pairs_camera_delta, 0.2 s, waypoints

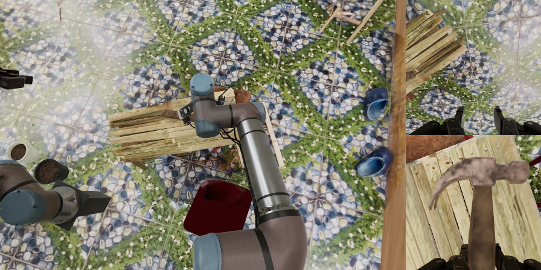R -1 -72 938, 0 28 96, -17 95 -27, 37. L -519 -167 593, 19 -20 96, -92 -38 10, 44. Camera 959, 0 -27 -96

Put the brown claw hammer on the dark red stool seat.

R: position x=+0 y=-6 z=-18 rotation rx=+0.3 ry=+0.0 rz=+0.0 grip=-37 | L: grip=+1
